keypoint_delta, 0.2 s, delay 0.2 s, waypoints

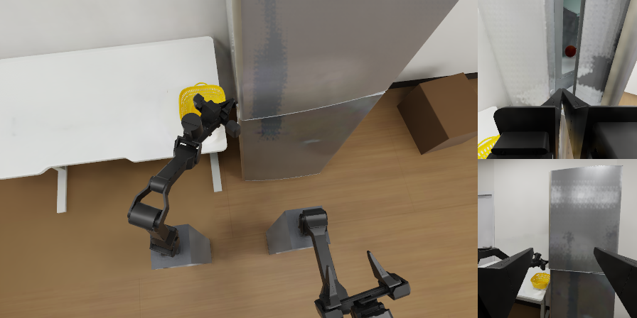R 231 668 -4, -31 -29 90, 95 -5 31, 86. L -25 894 505, 65 4 76, 76 -2 -65, 0. Camera 1224, 0 95 32, 100 0 0

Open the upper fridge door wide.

R499500499502500502502500501 L518500511499499500499499500
